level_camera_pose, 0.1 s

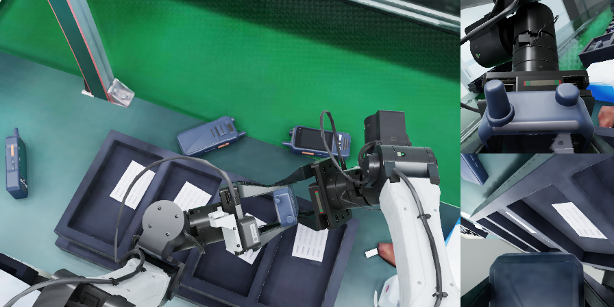R 94 801 283, -76 64 10, 25 43 -86, 54. L 80 751 254, 97 -8 22, 24 44 -87, 54. Camera 949, 0 91 41, 100 0 0
R524700321424564510525543414054 L520688314597492522524544413054

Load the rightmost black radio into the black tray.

R524699321424564511525545414034 L520688313597492522523544413034
